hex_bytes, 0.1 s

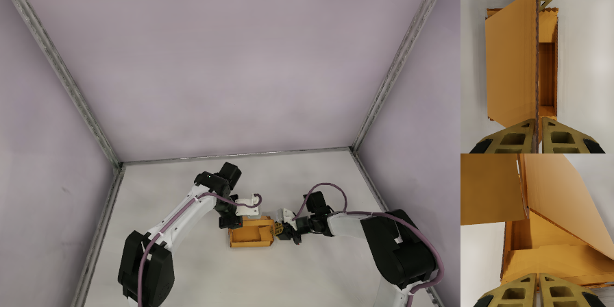R 131 831 381, -88 47 3, 4 0 100, 0. L 6 743 373, 36 93 0, 3 -1 -100, 1. Camera 884, -2 73 68, 100 3 0

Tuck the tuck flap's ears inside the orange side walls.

8037FB80180B7FD7FAFFF8137C87D7800800800FFF
